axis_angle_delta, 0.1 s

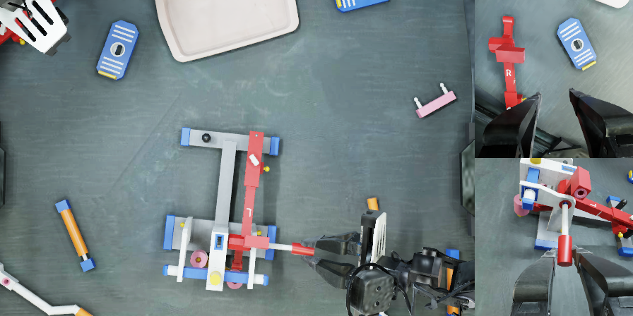R -108 -112 88, 13 87 -47, 97 -3 22, 15. L 223 258 136, 8 -15 -99, -75 -66 4, 30. Camera 3 6 871, 3 -2 -100, 0 -100 2

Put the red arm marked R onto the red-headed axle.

right position: 0.0 0.0 0.0; gripper: 0.0
left position: 2.1 2.1 -2.3; rotation: 0.24 0.18 -0.95 1.6; gripper: 3.0
